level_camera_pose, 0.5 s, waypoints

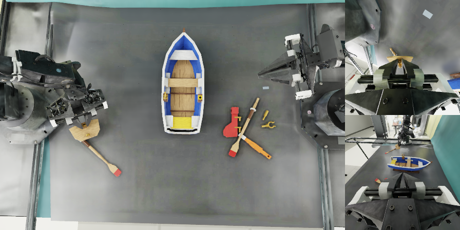R 208 641 217, -93 34 -11, -12 -2 99, 3. L -285 756 114, -12 92 -37, 88 27 40, 10. Camera 816, -3 98 18, 100 3 0
R552660304407534489488498599003 L429689279488592463588527540010

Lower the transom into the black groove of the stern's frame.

R552661302407535492490497600003 L431686279488593465589526538000
